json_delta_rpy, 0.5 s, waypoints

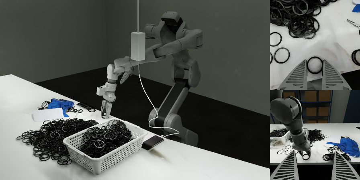R 335 -260 217, 92 0 -38, -1 -100 -2, 119. L 512 -190 18, 25 -6 -97, -21 -98 0, 52. Camera 1743 1194 879, -70 -62 -34, -66 75 0

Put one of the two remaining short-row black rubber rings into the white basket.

{"left": {"position": {"x": 1.1, "y": 3.0, "z": 19.1}, "rotation": {"roll": 0.0, "pitch": 0.0, "yaw": -0.5}, "grip": 0.37}}
